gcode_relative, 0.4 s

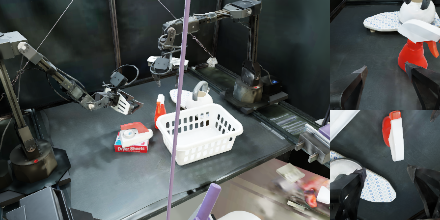R 49 -64 181, -3 4 -100, 69 72 1, 60. L 93 57 118, 24 -91 -35, -97 -23 -6, 55. Camera -778 414 699, 73 -41 -55, -49 -87 0

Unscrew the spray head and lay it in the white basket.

T1 G91 G1 X1.3 Y19.6 Z-9.2 A-1.2 B-0.9 C3.3 S61.2
T2 G91 G1 X15.5 Y-8.3 Z-5.4 A-4.6 B1.0 C1.5 S56.1
